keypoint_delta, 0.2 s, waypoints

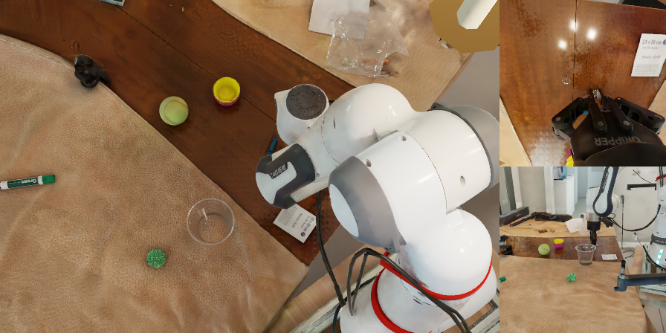R 92 1380 419, 0 100 0, -55 0 -84, 17. Camera 1393, 0 96 28, 100 0 0

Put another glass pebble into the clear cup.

R501487492492500483510500511
